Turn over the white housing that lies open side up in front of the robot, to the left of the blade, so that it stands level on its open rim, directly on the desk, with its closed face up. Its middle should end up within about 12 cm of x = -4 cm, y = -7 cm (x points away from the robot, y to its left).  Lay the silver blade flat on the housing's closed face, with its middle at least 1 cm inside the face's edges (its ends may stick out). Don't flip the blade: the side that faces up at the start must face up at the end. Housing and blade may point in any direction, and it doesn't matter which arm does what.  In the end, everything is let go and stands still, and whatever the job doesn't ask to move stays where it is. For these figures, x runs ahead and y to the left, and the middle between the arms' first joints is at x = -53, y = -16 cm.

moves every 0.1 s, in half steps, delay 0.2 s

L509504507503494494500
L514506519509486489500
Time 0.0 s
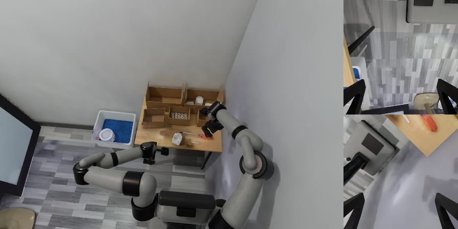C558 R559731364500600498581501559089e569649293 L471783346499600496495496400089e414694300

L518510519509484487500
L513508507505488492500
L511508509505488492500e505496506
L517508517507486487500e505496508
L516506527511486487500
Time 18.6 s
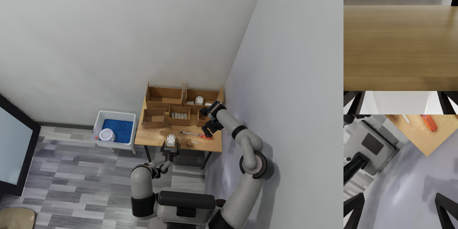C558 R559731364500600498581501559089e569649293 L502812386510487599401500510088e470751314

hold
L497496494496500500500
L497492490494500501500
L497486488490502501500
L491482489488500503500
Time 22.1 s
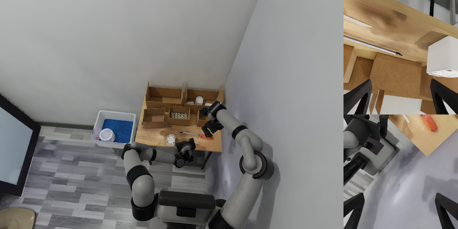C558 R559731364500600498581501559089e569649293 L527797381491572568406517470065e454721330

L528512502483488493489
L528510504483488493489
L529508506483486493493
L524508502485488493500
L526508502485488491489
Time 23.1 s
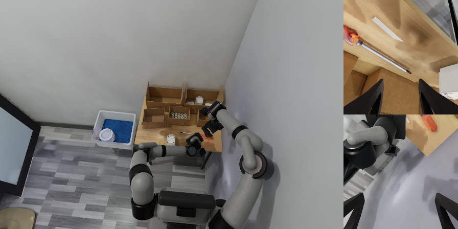C558 R559731364500600498581501559089e569649293 L539800384488587548417518446043e465728331

L518510500487486493494
L518508500487486493500
L518506500487484493492
L514506501489484493492
L514506499489486493495e520498502
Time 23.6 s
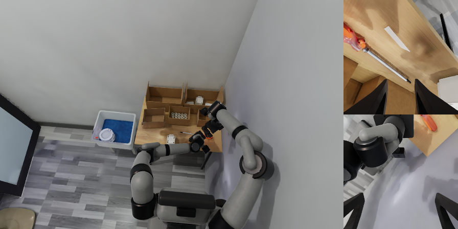C558 R559731364500600498581501559089e569649293 L542802386488592537426516434027e470730331

L512506497489488493500e518494504
L510502503494490495500
L513496509495488492500
L512500505491484491500
L512504501489482491500
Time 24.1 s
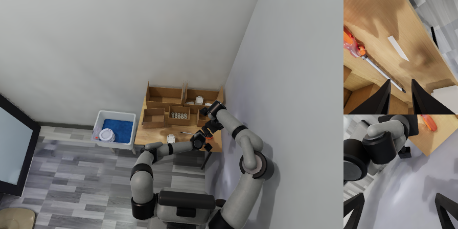C558 R559731364500600498581501559089e569649293 L545803386489595528435514426025e474731331

L510508497489484493500
L510508497485480491500
L510508497483476489500
L508506497487478491500e520494502
L509508493485476491500e520494502
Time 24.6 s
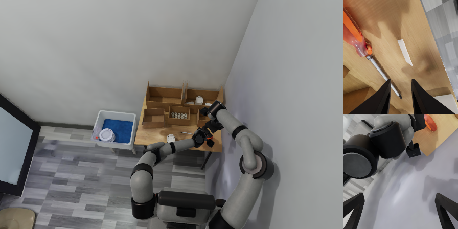C558 R559731364500600498581501559089e569649293 L546804387492598518448511415025e478733331

L508502503485472489500
L510500501485468485500
L507506493483466485500
L503510490485480493500
L501504494494494499500e506494501
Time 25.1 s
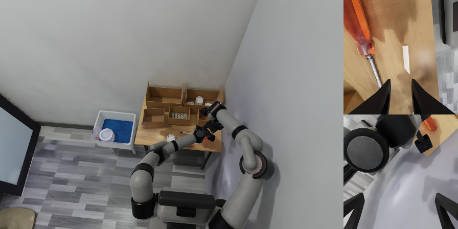C558 R559731364500600498581501559089e569649293 L547805387500600502473502404025e482733331

L506500495
L502496504
L502496504
L502496502
hold
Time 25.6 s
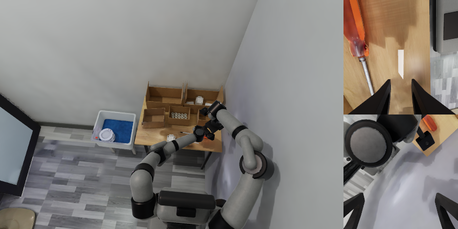C558 R559731364500600498581501559089e569649293 L547806386501600499475500403025e483733331

hold
hold
L500510500
L498520500
L498526496
L499528494
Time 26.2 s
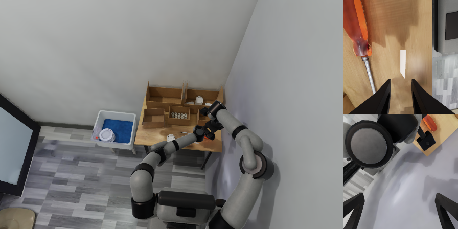C558 R559731364500600498581501559089e569649293 L547807387500600501475501403025e483733331

L500526496
L500522498
L500518500
L500514500
L500514500
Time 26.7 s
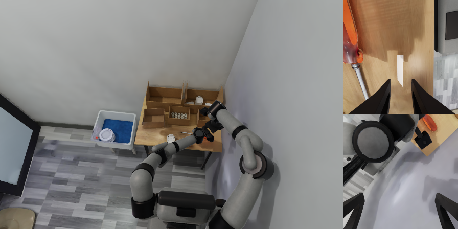C558 R559731364500600498581501559089e569649293 L547812386500600500475500403025e485735330

L500514502
L500514502
L500512500
L502512500
L500512502
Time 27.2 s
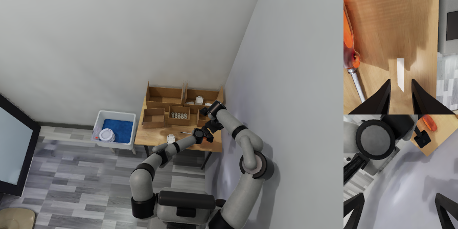C558 R559731364500600498581501559089e569649293 L547815386500600500475500403025e486736329

L500510500
L500510500
L500510500
L500510500
L500510500
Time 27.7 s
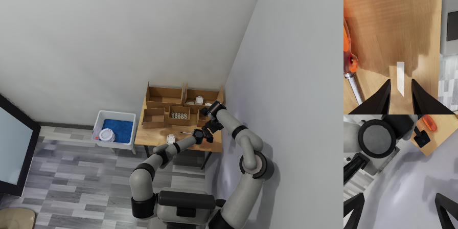C558 R559731364500600498581501559089e569649293 L547817386500600500475500403025e486736329

L500510500
L500510500
L500512500
L500508500
L502504500
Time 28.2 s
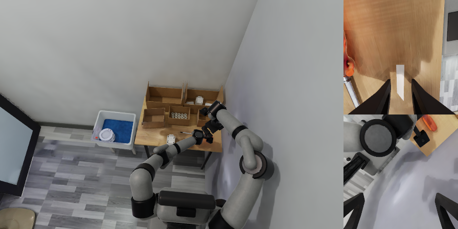C558 R559731364500600498581501559089e569649293 L547819386500600500475500403025e487737329

hold
hold
L498504502
L498504502
hold
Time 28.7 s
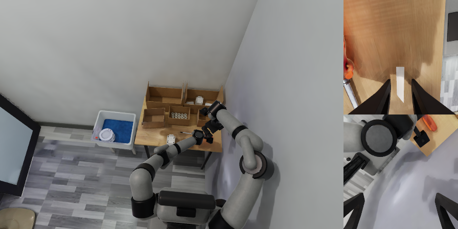C558 R559731364500600498581501559089e569649293 L547819386500600500474500403025e487737329

hold
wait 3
L500504500
L500504500500500500495
L500502498500502500495
L500502498500502500495
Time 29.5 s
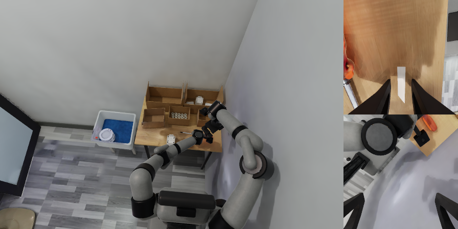C558 R559731364500600498581501559089e569649293 L547819386500600500475500403025e488737329

L500502500502502500495
L502502500502502500495
L502502502502500500495
L496502498500500500495
L498500496500500500495
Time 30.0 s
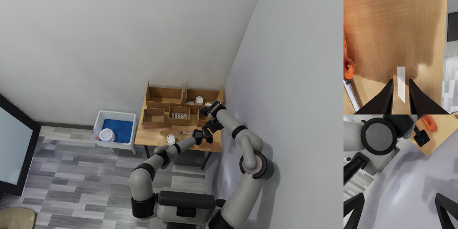C558 R559731364500600498581501559089e569649293 L547819386501600500474501403017e487737329

L498500498500500500495
L498500498500500500495
L496500498500500500495
L498500498500500500495
L498502498498500500495
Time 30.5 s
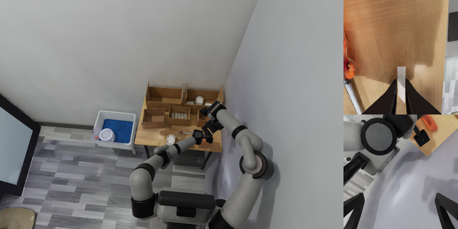C558 R559731364500600498581501559089e569649293 L547819386501600501474501403007e487737328

L500500496498500500495
L500500498500500500495
L496488498500500500509
L494476501
L494470503
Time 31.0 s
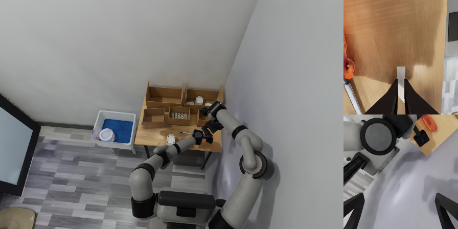C558 R559731364500600498581501559089e569649293 L547818385501600500474500403007e486737329

L494466505
L496468500
L488470503
L482472504
L478474504
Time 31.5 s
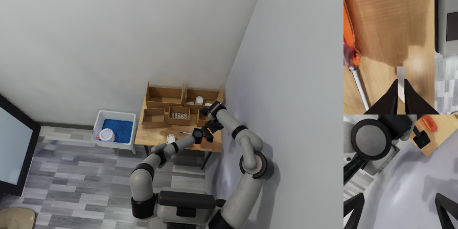C558 R559731364500600498581501559089e569649293 L546811385502600500474501403007e481736330

L478474502
L478474502
L478472502
L480474502
L476482502e479476510
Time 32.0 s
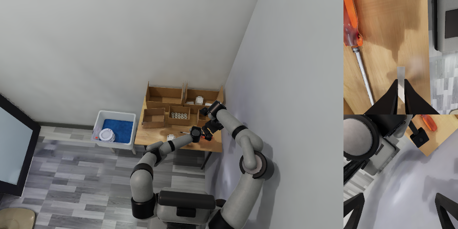C558 R559731364500600498581501559089e569649293 L542806385501600500474501403007e476733331

L472486502e477476508
L467484509
L467484509
L468488503
L468488503
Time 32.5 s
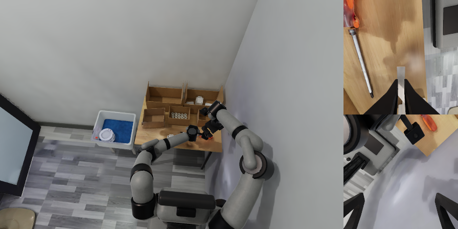C558 R559731364500600498581501559089e569649293 L536802385501600500474500403007e469730332

L470488505
L470490503
L468492501e476480502
L466494503e476480502
L467492509
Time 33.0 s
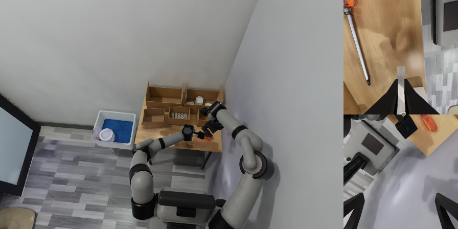C558 R559731364500600498581501559089e569649293 L528801385501600499474499403007e462728332

L470492507
L472492504
L470492507
L470494507
L470496507
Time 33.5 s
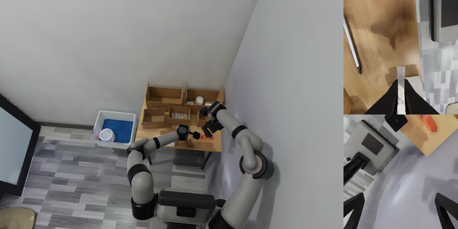C558 R559731364500600498581501559089e569649293 L520801385500600499474499403007e456726331

L470496507
L472498504
L474498506
L478496506
L482496506
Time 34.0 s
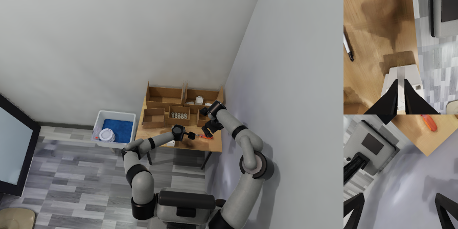C558 R559731364500600498581501559089e569649293 L513801385500600500474500403007e450725330

L484496505
L486496505
L488500503
L490502503
L492504503
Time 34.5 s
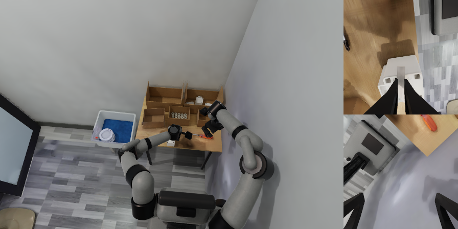C558 R559731364500600498581501559089e569649293 L508801385500600500474500403007e447724328

L492502505
L494500505
L494500503
L494500503
L494502503
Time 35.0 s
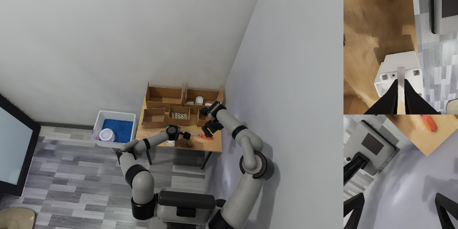C558 R559731364500600498581501559089e569649293 L506802385500600500474500403007e446724328

L492502505
L494500505
L494500505
L494500505
L496504502
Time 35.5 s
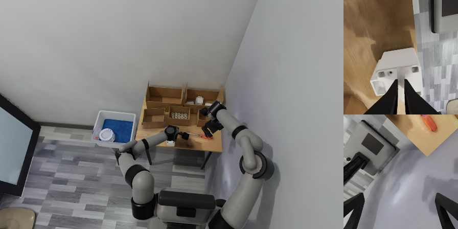C558 R559731364500600498581501559089e569649293 L504804385500600500474500403007e444725327

L500504504
L504502504
L503498506
L505498506
L505498506
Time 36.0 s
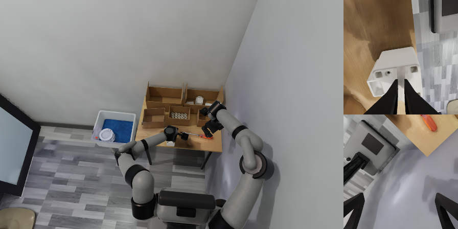C558 R559731364500600498581501559089e569649293 L504805385500600500474500403007e444725327

L503498506
L502498504
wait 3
L502498500500500500514
L502498500500500500513
L500500500500500500508
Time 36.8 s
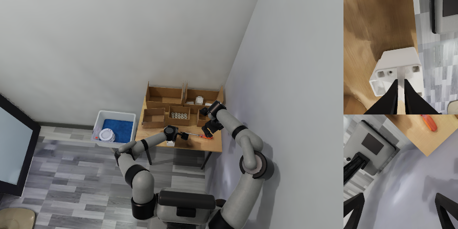C558 R559731364500600498581501559089e569649293 L504804386500600500474500403012e444725327

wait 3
L500488500
L500476500
L498468500
L496464500
L490476501
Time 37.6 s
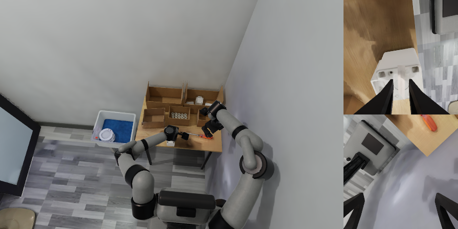C558 R559731364500600498581501559089e569649293 L505801385501600500473501404019e443724327

L490478495
L491474491
L493468491
L491470489
L491472487
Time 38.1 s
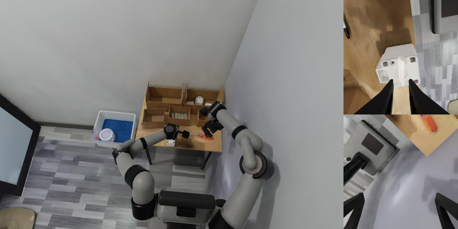C558 R559731364500600498581501559089e569649293 L505795385501600501473501404019e442721327

L491472487
L491480491
L491492493
L491502493
L493502493
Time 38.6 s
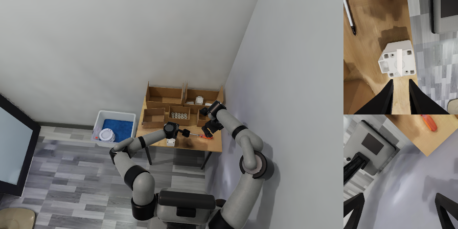C558 R559731364500600498581501559089e569649293 L504789384502600502474502404019e440717327

L493502493
L493502493
L495500494
hold
hold
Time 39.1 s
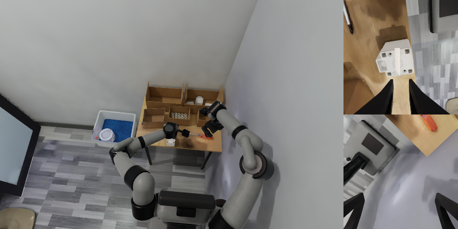C558 R559731364500600498581501559089e569649293 L504789383501600501474501403019e440717327

hold
hold
hold
hold
hold
